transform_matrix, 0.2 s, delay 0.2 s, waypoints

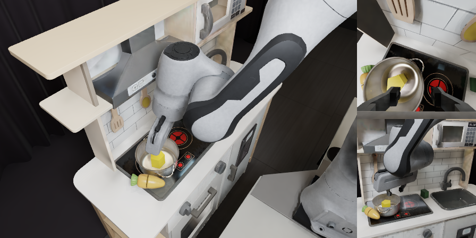R 449 204 403, 18 6 -98, 35 -94 1, 49. Camera 116 538 953, 44 -53 -72, -77 -63 -1
matrix: 0.919 0.350 0.181 0.449 0.345 -0.937 0.062 0.204 0.191 0.005 -0.982 0.403; gripper: 0.049

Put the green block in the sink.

matrix: 0.926 0.301 0.227 0.461 0.294 -0.954 0.064 0.142 0.236 0.007 -0.972 0.399
